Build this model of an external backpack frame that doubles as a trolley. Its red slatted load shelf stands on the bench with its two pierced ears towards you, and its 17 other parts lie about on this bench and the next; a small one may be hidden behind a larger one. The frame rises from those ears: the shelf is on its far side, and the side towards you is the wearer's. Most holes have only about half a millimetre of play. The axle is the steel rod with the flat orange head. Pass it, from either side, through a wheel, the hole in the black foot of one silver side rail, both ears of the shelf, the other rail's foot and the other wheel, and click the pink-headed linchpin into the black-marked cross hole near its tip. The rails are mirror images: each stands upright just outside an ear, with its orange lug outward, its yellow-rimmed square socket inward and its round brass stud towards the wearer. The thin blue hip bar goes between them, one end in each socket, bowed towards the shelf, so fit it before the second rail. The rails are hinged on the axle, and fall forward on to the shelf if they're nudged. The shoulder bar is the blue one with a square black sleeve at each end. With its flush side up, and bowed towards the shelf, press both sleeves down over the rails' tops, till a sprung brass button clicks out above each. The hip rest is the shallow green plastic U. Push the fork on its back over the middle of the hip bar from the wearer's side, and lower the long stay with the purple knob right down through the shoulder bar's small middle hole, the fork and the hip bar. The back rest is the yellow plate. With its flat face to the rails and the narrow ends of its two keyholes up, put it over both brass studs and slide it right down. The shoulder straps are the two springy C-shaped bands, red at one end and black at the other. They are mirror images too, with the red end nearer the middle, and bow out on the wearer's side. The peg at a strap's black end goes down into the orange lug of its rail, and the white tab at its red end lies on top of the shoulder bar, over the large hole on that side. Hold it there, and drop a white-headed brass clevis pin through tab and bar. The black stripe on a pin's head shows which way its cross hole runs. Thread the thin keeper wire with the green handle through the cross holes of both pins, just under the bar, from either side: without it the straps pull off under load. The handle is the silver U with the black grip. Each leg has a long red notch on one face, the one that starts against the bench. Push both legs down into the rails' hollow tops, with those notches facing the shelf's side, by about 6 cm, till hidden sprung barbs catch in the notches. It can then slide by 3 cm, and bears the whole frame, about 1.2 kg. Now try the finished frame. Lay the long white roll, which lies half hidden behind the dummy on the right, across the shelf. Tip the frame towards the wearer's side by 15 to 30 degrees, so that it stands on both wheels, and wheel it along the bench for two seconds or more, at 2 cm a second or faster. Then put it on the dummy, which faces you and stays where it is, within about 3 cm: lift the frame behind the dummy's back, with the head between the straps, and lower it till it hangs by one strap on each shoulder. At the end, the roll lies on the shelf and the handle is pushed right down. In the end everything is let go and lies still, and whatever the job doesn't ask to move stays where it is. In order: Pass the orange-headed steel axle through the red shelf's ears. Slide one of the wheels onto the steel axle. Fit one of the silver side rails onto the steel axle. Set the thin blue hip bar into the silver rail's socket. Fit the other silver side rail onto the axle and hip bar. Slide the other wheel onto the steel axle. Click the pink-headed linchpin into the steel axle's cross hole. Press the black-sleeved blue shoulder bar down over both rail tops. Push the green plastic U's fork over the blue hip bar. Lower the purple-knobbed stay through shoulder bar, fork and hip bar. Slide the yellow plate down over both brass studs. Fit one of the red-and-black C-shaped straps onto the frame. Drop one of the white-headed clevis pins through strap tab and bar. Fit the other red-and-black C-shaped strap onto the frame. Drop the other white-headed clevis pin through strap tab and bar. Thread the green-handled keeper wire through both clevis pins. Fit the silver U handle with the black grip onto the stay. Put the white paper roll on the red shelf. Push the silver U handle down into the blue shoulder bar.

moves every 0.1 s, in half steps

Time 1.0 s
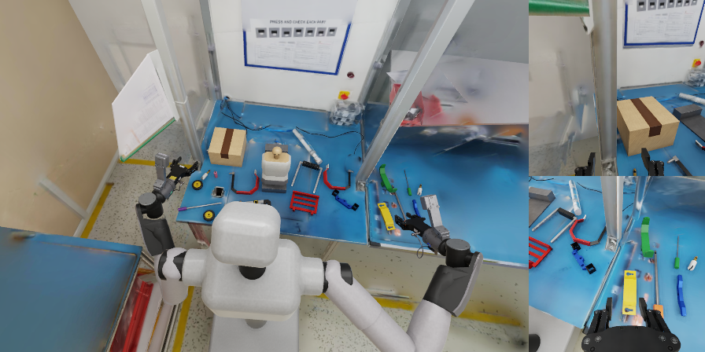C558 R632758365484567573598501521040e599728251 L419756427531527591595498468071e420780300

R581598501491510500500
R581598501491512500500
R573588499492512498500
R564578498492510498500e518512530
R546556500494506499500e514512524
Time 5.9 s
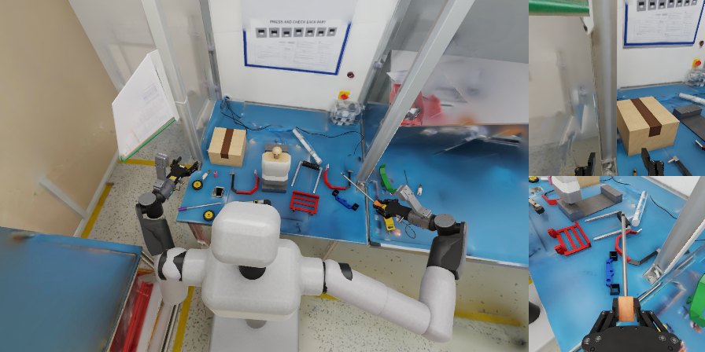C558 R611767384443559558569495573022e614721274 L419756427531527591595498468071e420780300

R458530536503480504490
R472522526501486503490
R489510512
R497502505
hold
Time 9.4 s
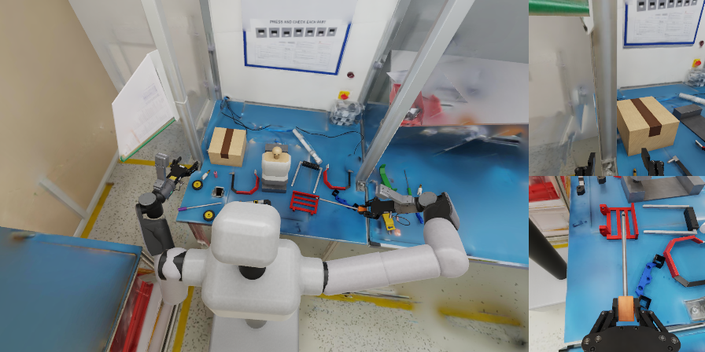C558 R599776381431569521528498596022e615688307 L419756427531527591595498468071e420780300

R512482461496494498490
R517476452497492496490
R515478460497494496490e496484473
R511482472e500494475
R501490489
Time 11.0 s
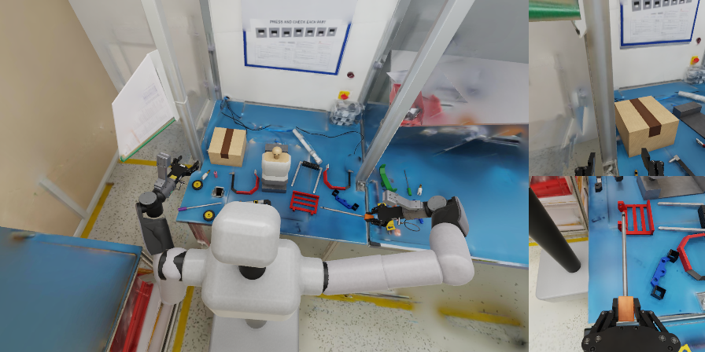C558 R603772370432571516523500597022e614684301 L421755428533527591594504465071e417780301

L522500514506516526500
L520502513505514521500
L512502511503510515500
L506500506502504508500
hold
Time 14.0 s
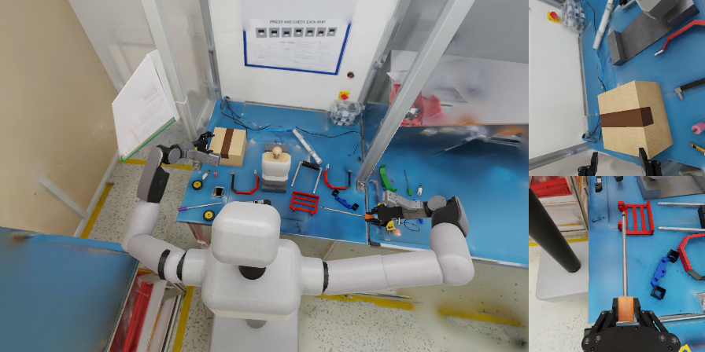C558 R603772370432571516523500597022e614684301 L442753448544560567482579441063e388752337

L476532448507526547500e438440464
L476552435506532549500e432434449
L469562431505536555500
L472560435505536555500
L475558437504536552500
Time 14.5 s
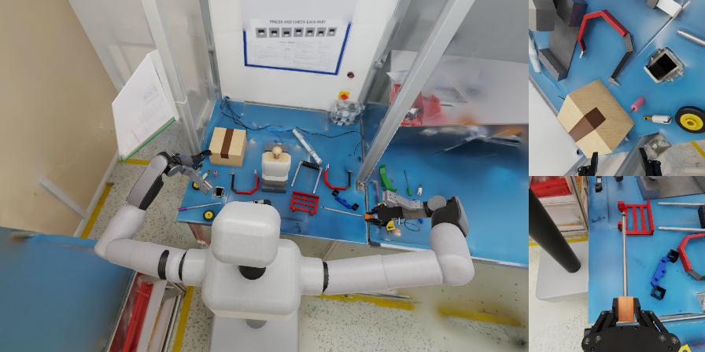C558 R603772370432571516523500597022e614684301 L435765432529575559430559460063e375738327

L476554439502538551500e471450473
L475552441501540553500e476452478
L471546444499540552500
L476544444497540551500
L475538450498536546500
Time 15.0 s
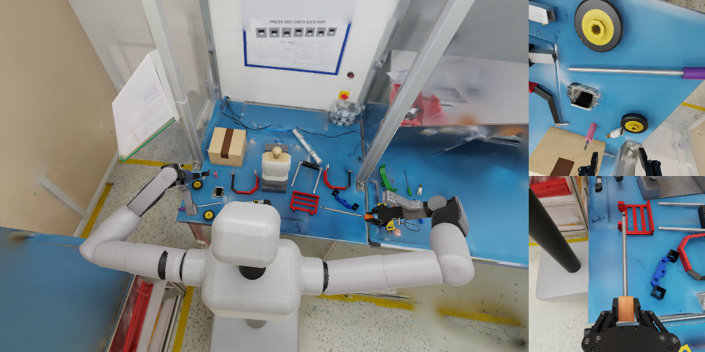C558 R603772370432571516523500597022e614684301 L428778418511585552402519491063e370730322

L478534452497534544500
L483524464496526532500
L494518474498518520500
L495508488500508509500
L501506494
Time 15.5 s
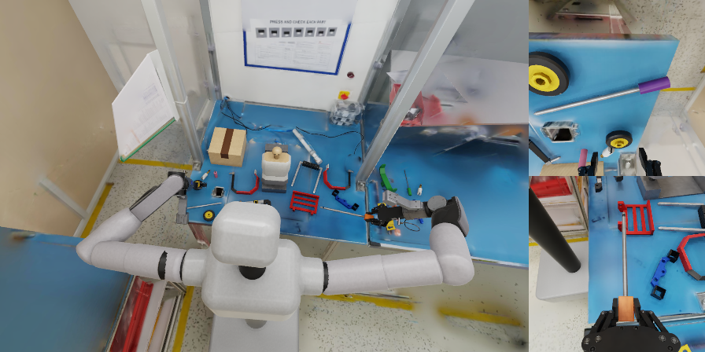C558 R603772370432571516523500597022e614684301 L424782412502587550400498507063e369727321

L501502498
Le499492502
hold
hold
L498506504
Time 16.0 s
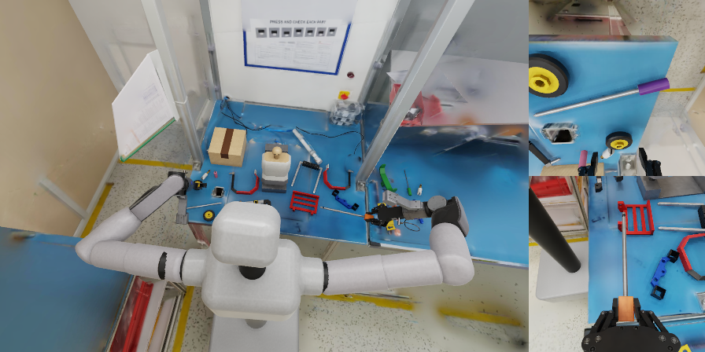C558 R603772370432571516523500597022e614684301 L424782412502587550400498507063e369727321

L496514507502500501500
L496524512
L502532513
L503532515
L504532514
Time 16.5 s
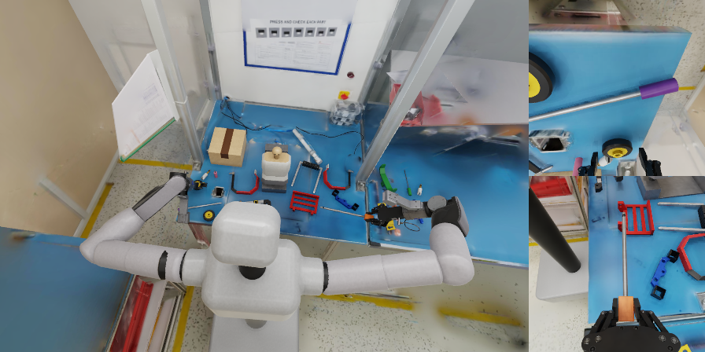C558 R603772370432571516523500597022e614684301 L423788416501586551400497507063e370730322

L503526511
L503522506
L501512503
L503506499
L501502498500500500460
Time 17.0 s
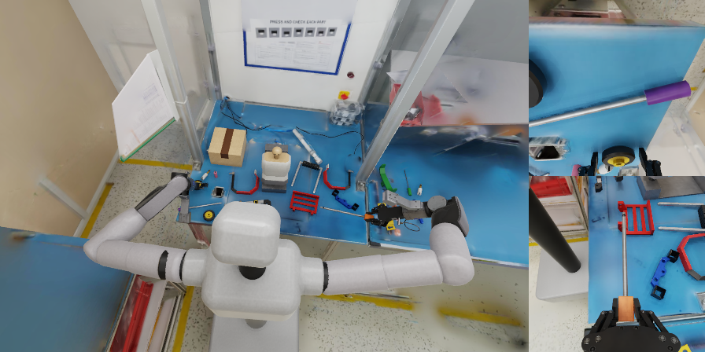C558 R603772370432571516523500597022e614684301 L424791417501586550400498507063e371732324

L501502498500500500460
L501502498500500500460
L501502498500500500460
L501502498499500502460
L501502498499500502460
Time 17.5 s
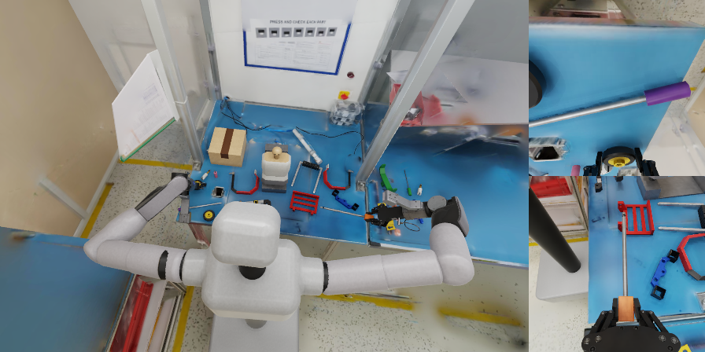C558 R603772370432571516523500597022e614684301 L423791417501586551400497506050e371733324

hold
hold
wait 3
L503484499
L501468498
L500442504
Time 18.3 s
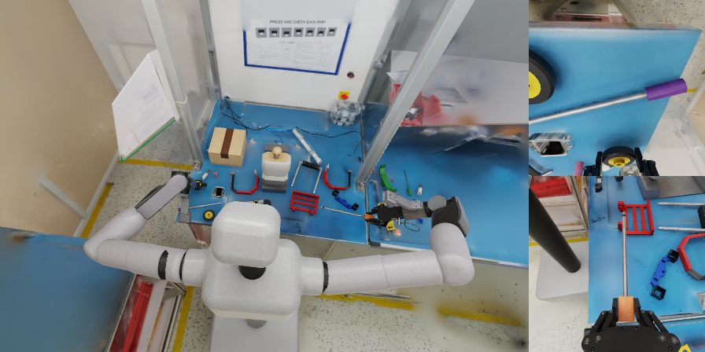C558 R603772370432571516523500597022e614684301 L424789416501587549400498507050e371732324

L496428507
L518444505503500490490
L541466500501500482490e495482504
L570478488496500473490e499490506
L588478484496502466490
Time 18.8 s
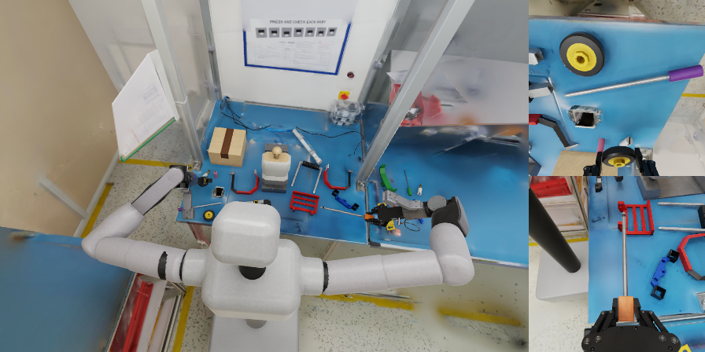C558 R603772370432571516523500597022e614684301 L435778414515587547401513507050e371730326

L603484478491502461490
L610488473488500459490
L615490471486500458490
L615490471486500458490
L615488471485498460490
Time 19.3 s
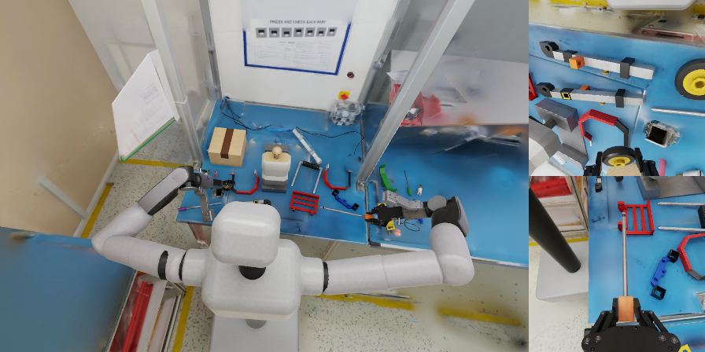C558 R603772370432571516523500597022e614684301 L464776407546581537413549503050e375736330

L615486469483498459490
L617484468481498460490
L615486469480498462490
L617486472480498462490
L615488473479496464490
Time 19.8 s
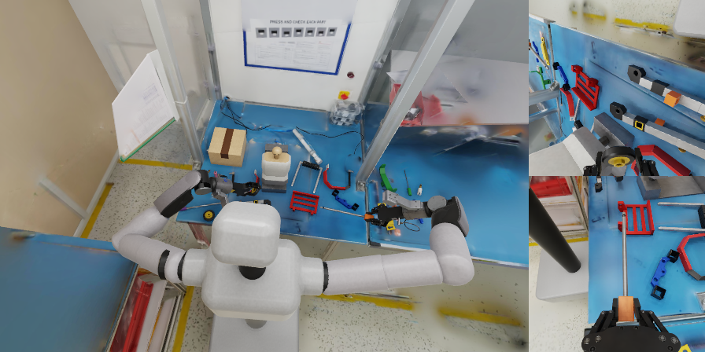C558 R603772370432571516523500597022e614684301 L494772399571565526435575490049e384749335

L616486474478496465490
L618486475477496467490
L617496477477494467490
L616508474478494470490
L613514468478490470490
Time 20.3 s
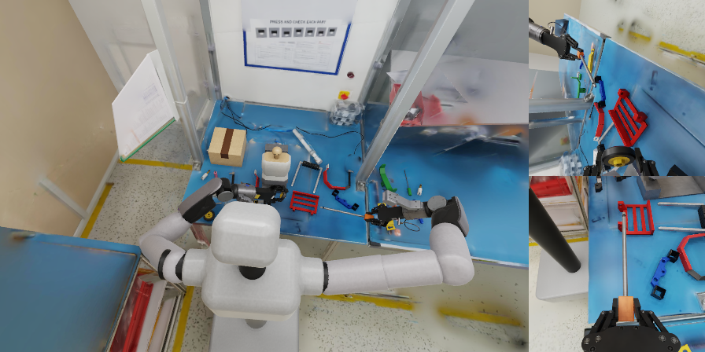C558 R603772370432571516523500597022e614684301 L523770393587546519460587472049e400763338

L614510462477488467490
L604510459476490469490
L594510460479490472490
L575508470485490481490e562540465
L562508474489494487490e554530472
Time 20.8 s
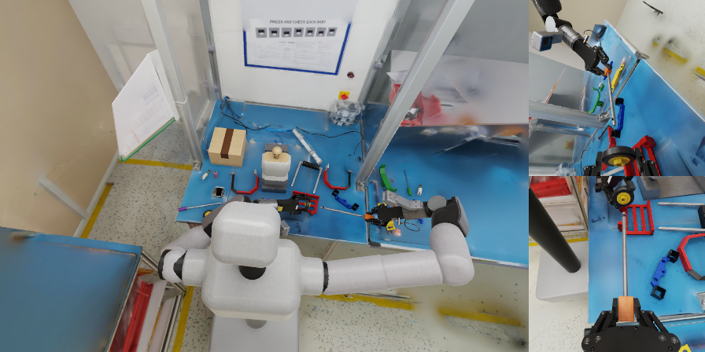C558 R603772370432571516523500597022e614684301 L547772385594528521484588455049e417775332

L546502486493496492490
L536502492
L519502499
L505500503
L497500505
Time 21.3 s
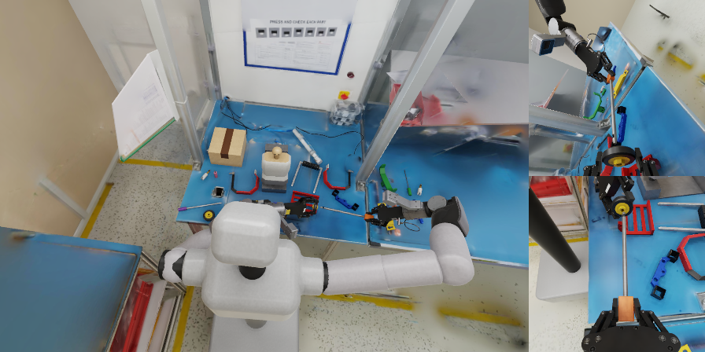C558 R603772370432571516523500597022e614684301 L553772382594526521486587453049e422777330

L497500505
L497500505
L497500505
L497500505
L497500505
L497500505
L498500504
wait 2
L508496502
L516494500501500498490
L514494496
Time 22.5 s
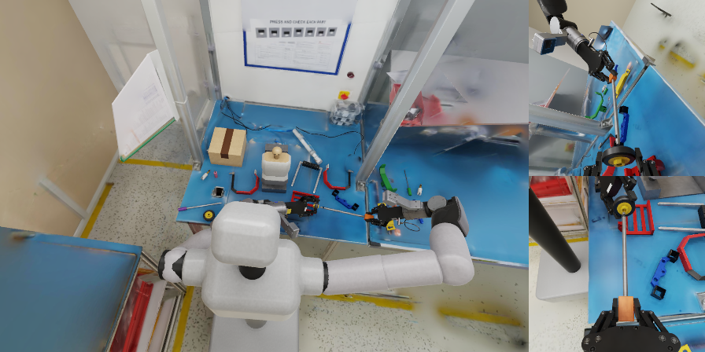C558 R603772370432571516523500597022e614684301 L554771383594526522487587453049e424777331

L506500497
hold
hold
hold
hold
L501498498
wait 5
L514498496
L527498492
L534500491
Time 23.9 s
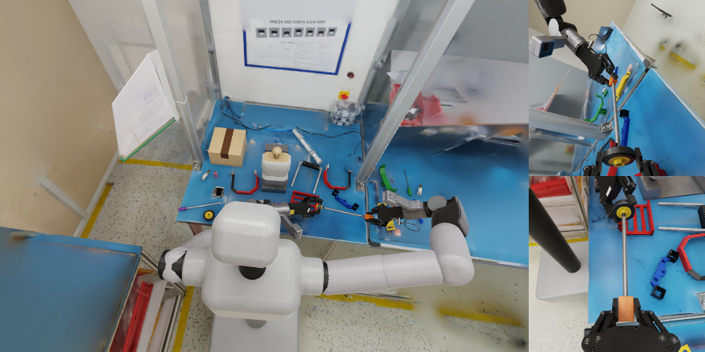C558 R603772370432571516523500597022e614684301 L558771382594526522487587453049e427777331

L534500491
L534500491
L534500491
L532500492
L526500494
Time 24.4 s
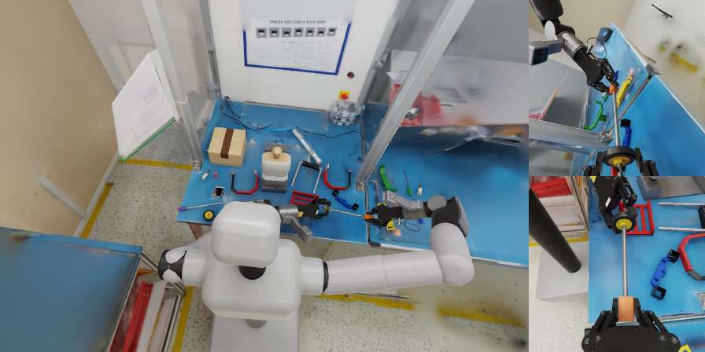C558 R603772370432571516523500597022e614684301 L566771380594526522487587453049e433777332

L522500496e509494516
L513502498e501492519
L510502499
L511502497
L515500497
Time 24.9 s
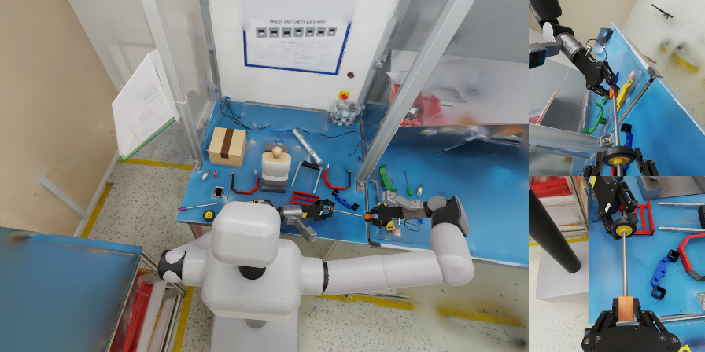C558 R603772370432571516523500597022e614684301 L570771379594526522487587453049e435776335

L515500497
L513500498e503492515
L507502499e499492515
hold
hold
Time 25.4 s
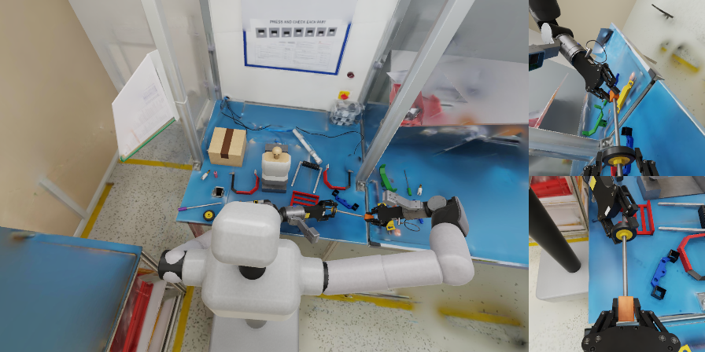C558 R603772370432571516523500597022e614684301 L572771379594525522487588453049e436776337

hold
hold
L500500500500500500514
L500500500500500500514
L500500500500500500512
hold
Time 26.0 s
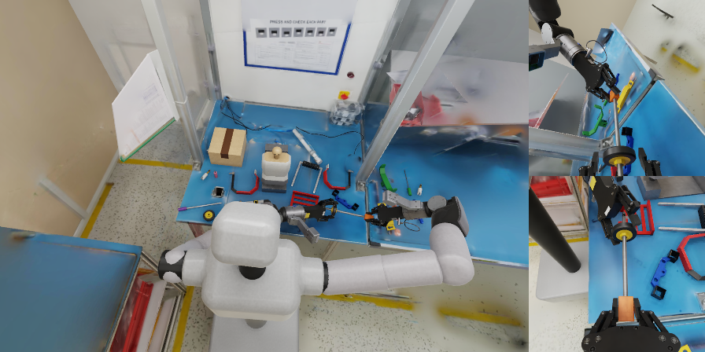C558 R603772370432571516523500597022e614684301 L572771379594525522487588453061e436776337

hold
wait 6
L490500501
L480500503
L466498504
L459496505
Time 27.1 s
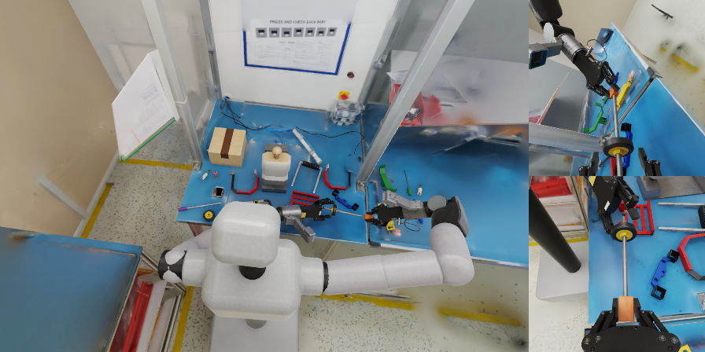C558 R603772370432571516523500597022e614684301 L568771379594525522487588453062e433776336

L455496508
L455496508
L450504505486498501500
L446510503472498501500
L454510505475498500500
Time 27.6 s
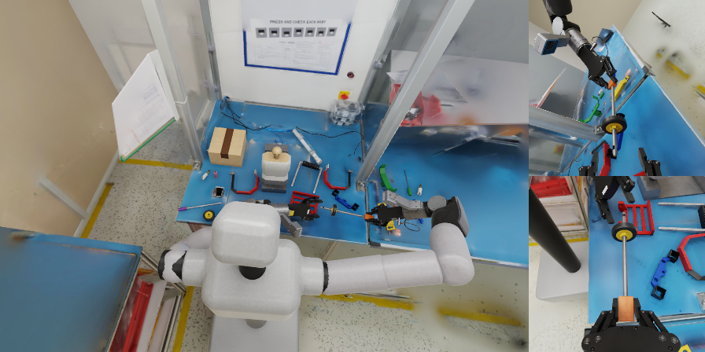C558 R603772370432571516523500597022e614684301 L556772380594528518487581443062e423775334

L465508506481498501500
L483504502491498500500
L495500502
hold
hold
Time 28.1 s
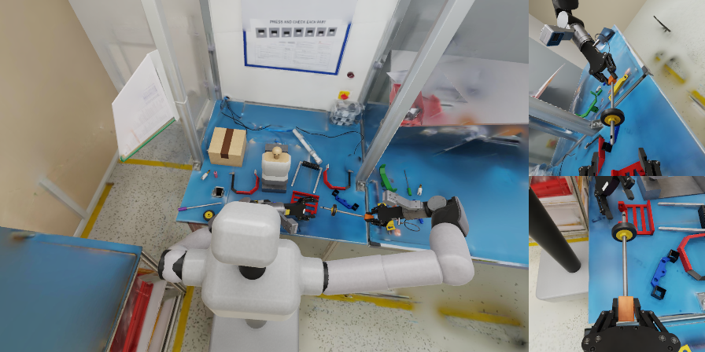C558 R603772370432571516523500597022e614684301 L552772380594529518488577438062e421775332

Le495494509
Le485486524
Le482482529
Le490488518
hold
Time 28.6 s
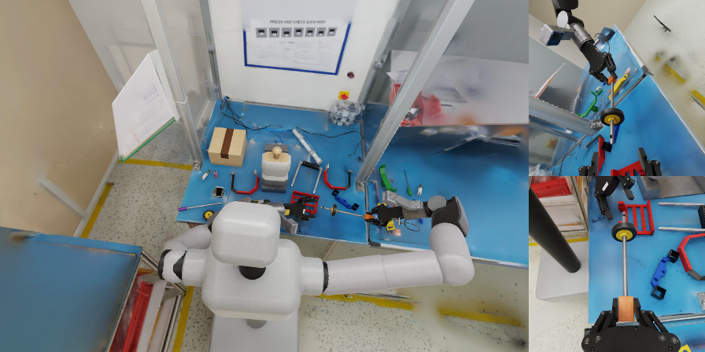C558 R603772370432571516523500597022e614684301 L552772380594529518488578438062e418773336

hold
hold
hold
L489504503493500501469
L479510505486498501469
L457520513476496503480
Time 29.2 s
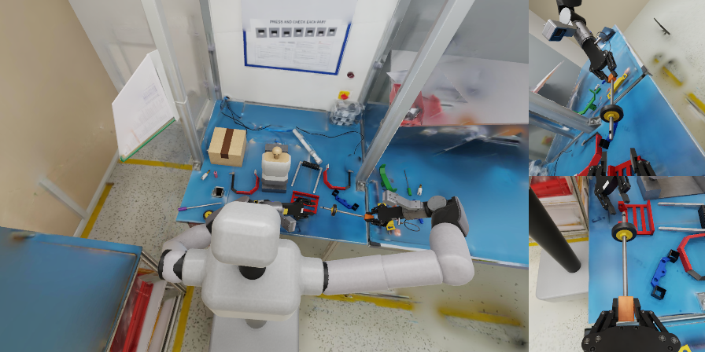C558 R603772370432571516523500597022e614684301 L550773381594530517488574434035e417773336

L442530514464496503500
L427532522458492507500
L420530525454490509500
L410516531456486515500
L403504536459484521500
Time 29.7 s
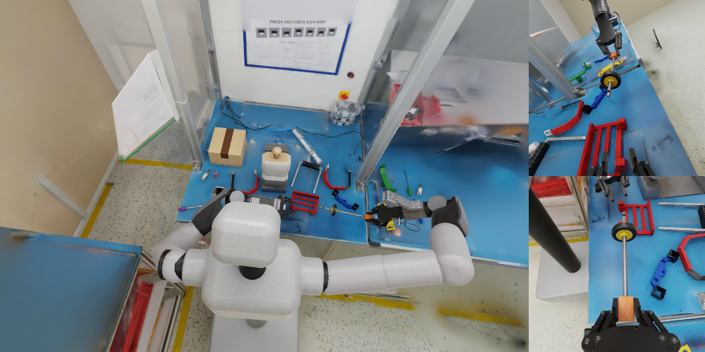C558 R603772370432571516523500597022e614684301 L530780385589545508489538408032e407770332

L393490533465484522500
L384484533471482521500
L379490526477484522500
L376496519481486522500
L376502515483490523500
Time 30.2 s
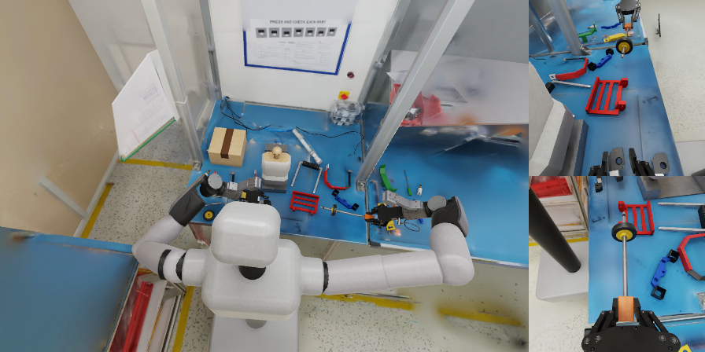C558 R603772370432571516523500597022e614684301 L504779390579561506496514401032e395762332

L375510512484492525500
L391512512488492526500e437430498
L403512511491492525500e442428498
L430510508495494518500
L453506507496496512500
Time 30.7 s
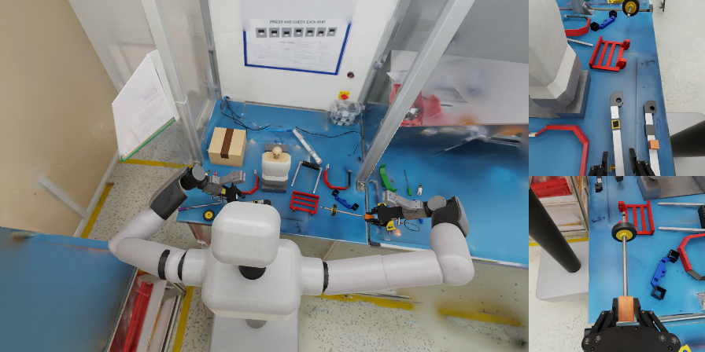C558 R603772370432571516523500597022e614684301 L479781392565576503501503400032e381747331

L478504502497498505500
L492502502e490484501
Le493486501
hold
hold
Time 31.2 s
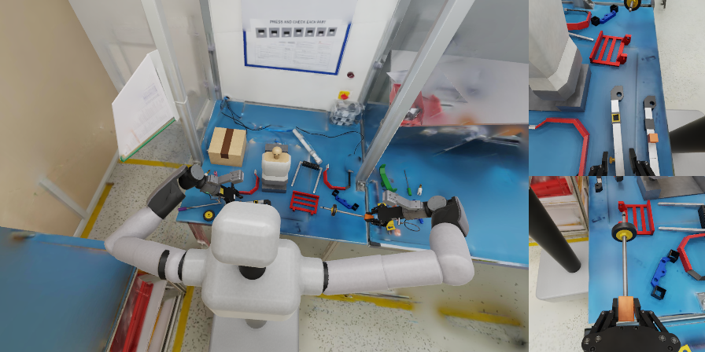C558 R603772370432571516523500597022e614684301 L476782392563577502501502400032e379745331

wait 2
L506508501
L515516501
L523522499
L526526498e508504511
L522524498e505500512
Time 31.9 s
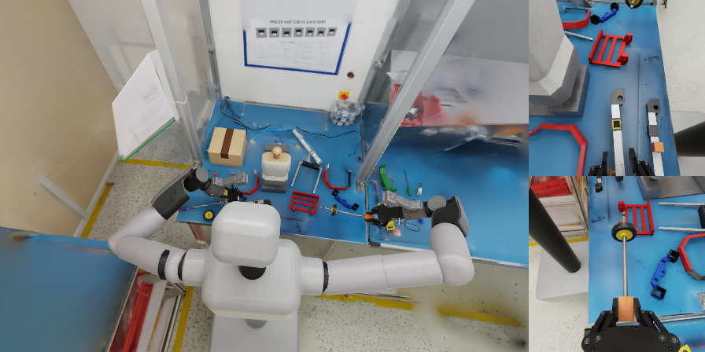C558 R603772370432571516523500597022e614684301 L480786392563577503502502400032e381746333

L516520500
L515516501
L513514500
L507508499
L503502499
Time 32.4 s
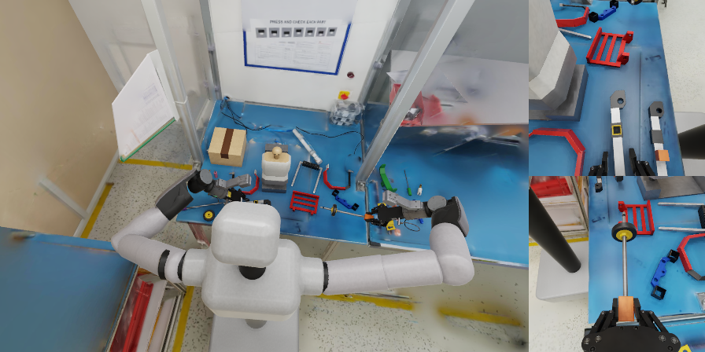C558 R603772370432571516523500597022e614684301 L483789392563577502501502400032e382747334

L502502501500500500468
L502502501500500500468
L500502500500500500481
L500502500500500500488
L500502500500500500487
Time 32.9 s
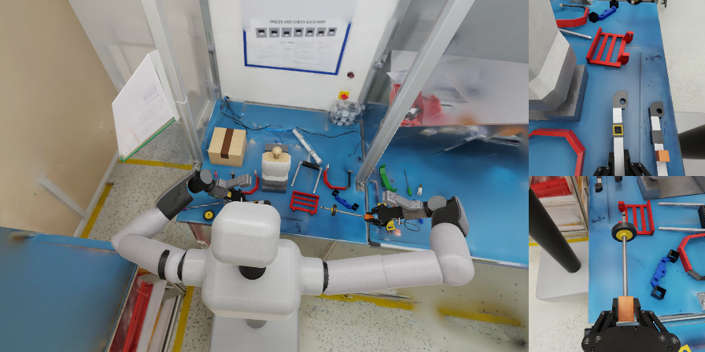C558 R603772370432571516523500597022e614684302 L483789392564577502501502400014e382747334

L500502500500500500487
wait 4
R504512500e498496512
R514536499504502497490e493490535
R518544496503504495490e491488538
R513528489e495494522
R506510494
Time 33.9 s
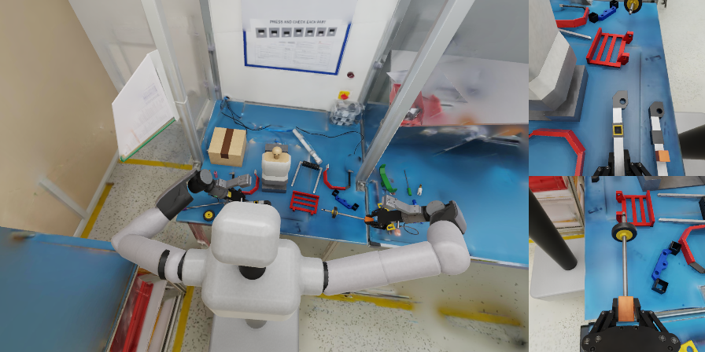C558 R605778370433572518524498597022e613682307 L483789392564577502501502400014e382747334

hold
hold
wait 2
R507504499
R512508495499498502490
R518516487496496503490
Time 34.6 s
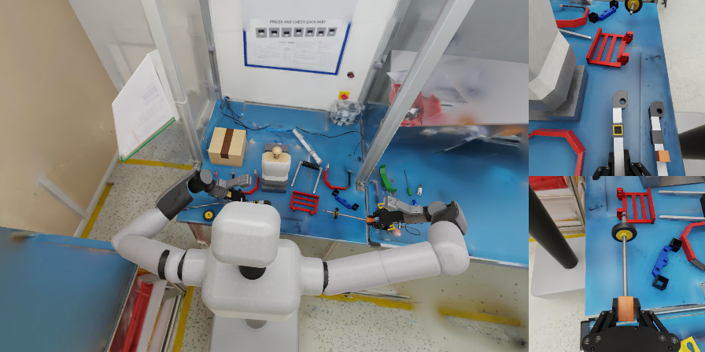C558 R606778370433572518524498597022e613684307 L483789392564577502501502400014e382747334

R523522487495496504490e519548490
R506528494e514540491
R486532504
R479530505
R479528500
